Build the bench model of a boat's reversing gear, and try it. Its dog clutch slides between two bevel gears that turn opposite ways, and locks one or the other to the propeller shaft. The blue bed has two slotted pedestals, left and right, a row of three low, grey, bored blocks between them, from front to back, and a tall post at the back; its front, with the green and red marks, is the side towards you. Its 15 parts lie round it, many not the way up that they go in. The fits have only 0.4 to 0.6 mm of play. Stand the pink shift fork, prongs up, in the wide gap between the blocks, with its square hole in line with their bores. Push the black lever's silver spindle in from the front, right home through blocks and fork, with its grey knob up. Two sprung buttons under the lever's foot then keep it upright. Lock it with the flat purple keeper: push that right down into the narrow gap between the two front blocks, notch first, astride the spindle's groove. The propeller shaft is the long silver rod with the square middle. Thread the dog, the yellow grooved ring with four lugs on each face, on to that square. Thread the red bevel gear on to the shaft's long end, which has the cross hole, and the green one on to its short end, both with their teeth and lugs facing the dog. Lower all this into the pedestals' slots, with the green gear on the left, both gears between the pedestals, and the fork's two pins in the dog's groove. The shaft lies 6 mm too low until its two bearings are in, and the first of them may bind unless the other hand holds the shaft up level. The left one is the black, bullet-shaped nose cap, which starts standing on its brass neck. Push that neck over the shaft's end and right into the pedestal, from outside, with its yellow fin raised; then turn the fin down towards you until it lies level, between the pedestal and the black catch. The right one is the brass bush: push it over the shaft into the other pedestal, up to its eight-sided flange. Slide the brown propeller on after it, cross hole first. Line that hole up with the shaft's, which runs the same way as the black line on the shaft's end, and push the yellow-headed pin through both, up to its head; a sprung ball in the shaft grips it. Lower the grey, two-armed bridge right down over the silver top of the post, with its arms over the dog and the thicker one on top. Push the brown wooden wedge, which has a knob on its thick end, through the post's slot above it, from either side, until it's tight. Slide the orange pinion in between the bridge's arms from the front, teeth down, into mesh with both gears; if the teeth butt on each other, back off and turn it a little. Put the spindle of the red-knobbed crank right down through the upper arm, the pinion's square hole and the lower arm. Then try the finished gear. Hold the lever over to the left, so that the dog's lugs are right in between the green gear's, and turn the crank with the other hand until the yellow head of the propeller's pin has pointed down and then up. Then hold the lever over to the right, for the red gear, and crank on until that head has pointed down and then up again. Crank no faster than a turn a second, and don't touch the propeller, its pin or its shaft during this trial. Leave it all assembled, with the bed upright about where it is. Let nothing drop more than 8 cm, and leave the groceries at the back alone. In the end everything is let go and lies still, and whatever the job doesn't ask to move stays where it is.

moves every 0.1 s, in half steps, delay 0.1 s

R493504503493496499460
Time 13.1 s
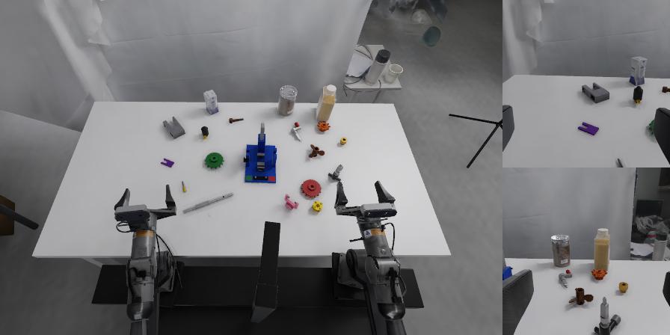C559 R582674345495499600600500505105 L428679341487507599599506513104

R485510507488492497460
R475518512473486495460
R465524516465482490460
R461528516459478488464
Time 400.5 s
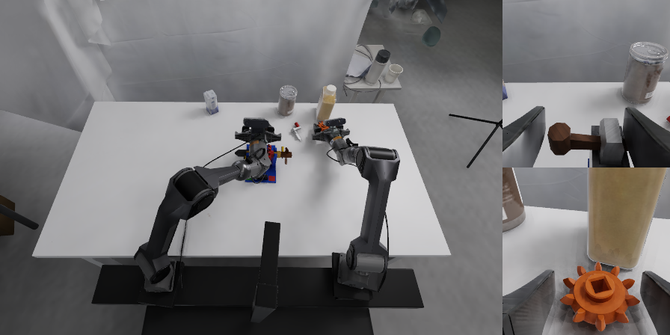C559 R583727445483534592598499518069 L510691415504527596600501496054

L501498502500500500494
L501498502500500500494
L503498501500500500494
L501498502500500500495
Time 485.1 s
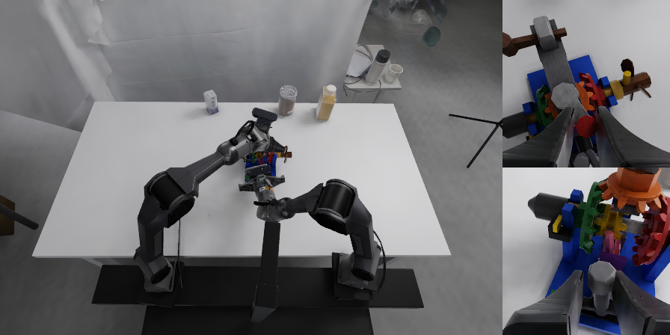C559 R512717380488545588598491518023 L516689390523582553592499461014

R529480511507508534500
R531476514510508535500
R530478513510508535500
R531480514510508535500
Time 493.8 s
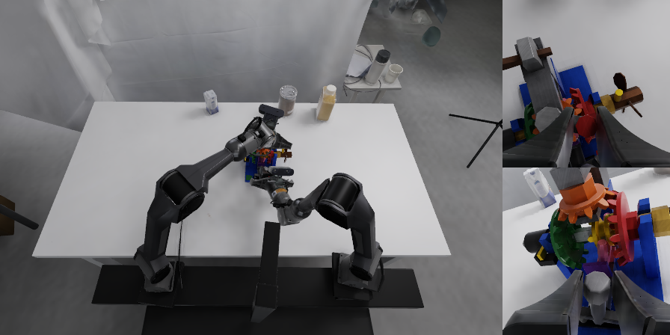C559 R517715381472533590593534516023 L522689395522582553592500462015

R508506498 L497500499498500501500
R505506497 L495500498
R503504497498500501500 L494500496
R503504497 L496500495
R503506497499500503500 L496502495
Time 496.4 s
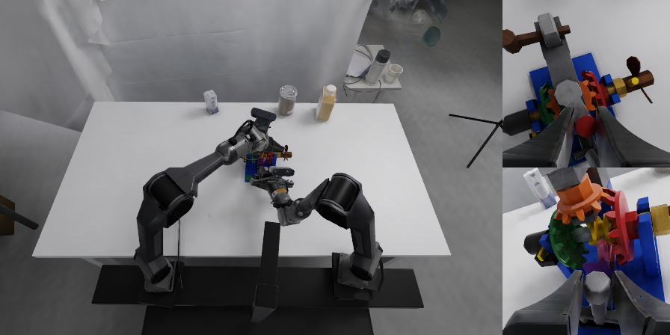C559 R517715381472533590592536515023 L514689390522582553592499462015

L471494513
L468494521
L473496532500500500500
L480500542
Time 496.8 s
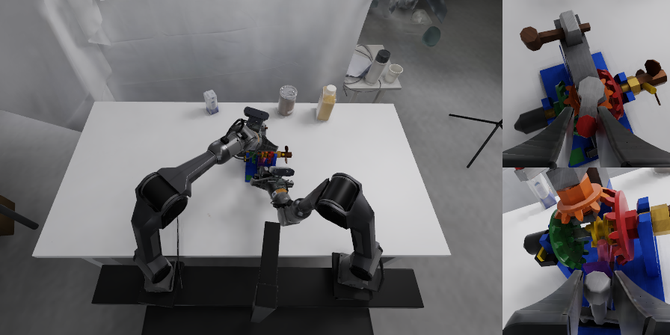C559 R517715381472533590592536515023 L510689392523582552592499461015

L484500547
L490502551501498502500
L503502549
L514502549
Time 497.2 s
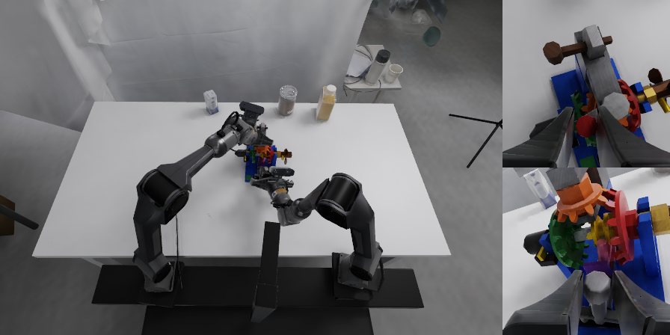C559 R517715381472533590592536515023 L507689398522583552593499462015

L531502539
L545502530
L548502524
L553500520504504500500
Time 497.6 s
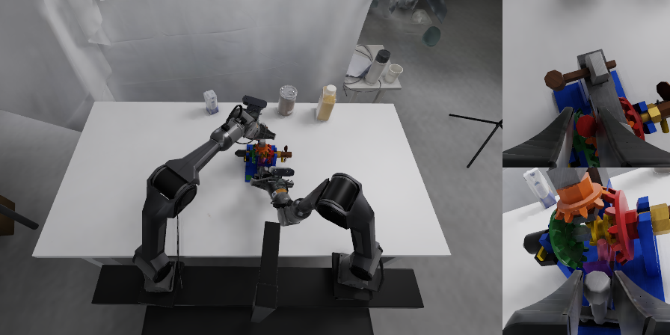C559 R517715381472533590592536515023 L510689404521583552593500463015

L554502508
L556502498
L557502485
L559502475
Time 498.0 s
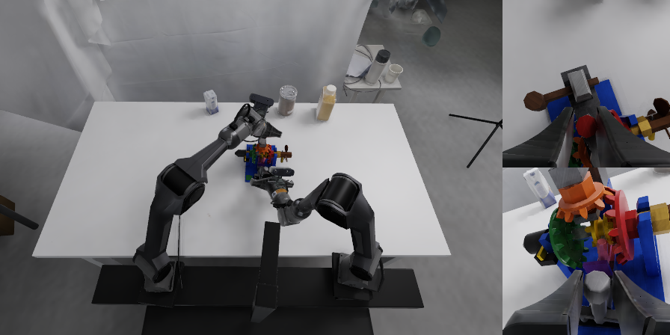C559 R517715381472533590592536515023 L515689405519583553593502463015

L556496463503504497500
L556490450504506494500
L551492439501508493500
L550494426499512494500
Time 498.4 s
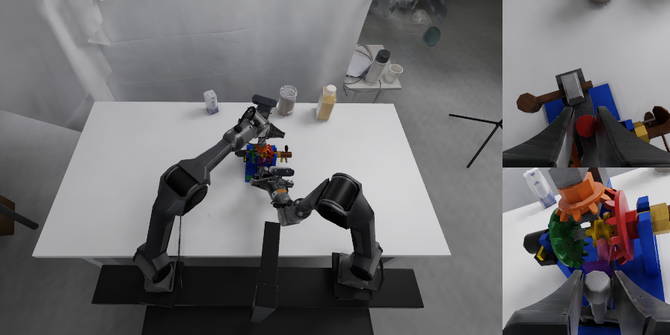C559 R517715381472533590592536515023 L515689405518581556594503466015

L546494417497512493500
L539494412496512495500
L519494427496510495500
L489490467502502495500
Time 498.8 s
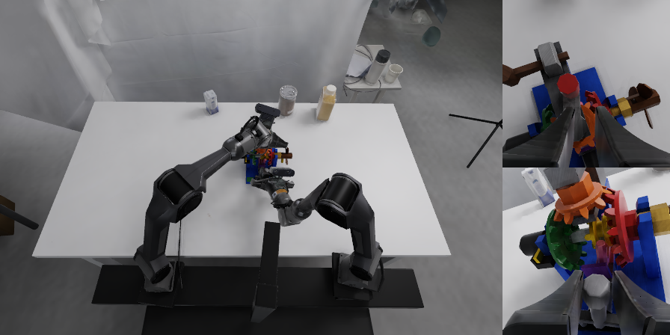C559 R517716381472534590592535515023 L518690393520583553592502462013

L472486491503500492500
L475484498505500491500
L477484506505502491500
L478484515506504493500
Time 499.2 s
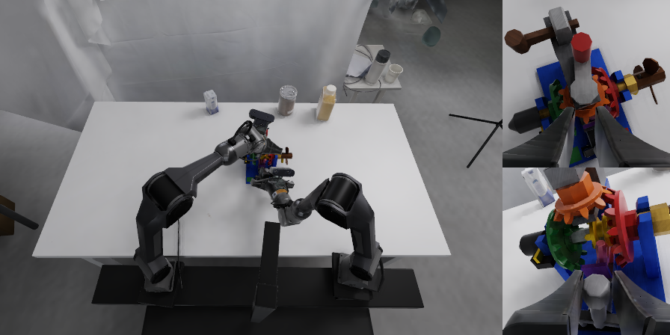C559 R517716381472534590592535515023 L512691389520584551593501463013

L481484526507504492500
L485482535508504494500
L492486541506504495500
L495490546505502496500
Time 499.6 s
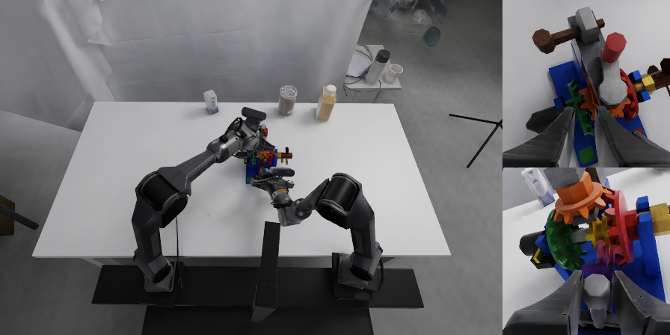C559 R517716381472534590592535515023 L507691392520584551593500463013

L506490550505502496500
L512492550
L519492546
L526492543
